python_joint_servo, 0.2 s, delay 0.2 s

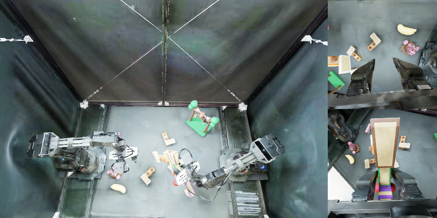R joints 27 -7 22 -47 63 106, -51 -71 212, 45 54 -71, 57 -78 -24, 31. L joints 8 -20 29 -19 72 96, -25 179 192, -29 -21 -93, -12 98 -18, 49. Camera -223 8 1241, 45 -1 -89, 1 -100 2
right.servo_j([0.470, -0.114, 0.382, -0.828, 1.094, 1.844])
right.gripper.move(0.031)
left.servo_j([0.133, -0.355, 0.509, -0.338, 1.248, 1.673])
left.gripper.move(0.049)

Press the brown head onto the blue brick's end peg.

right.servo_j([0.465, -0.091, 0.427, -0.851, 1.054, 1.402])
right.gripper.move(0.000)
left.servo_j([0.059, -0.457, 0.743, -0.240, 1.391, 2.052])
left.gripper.move(0.050)
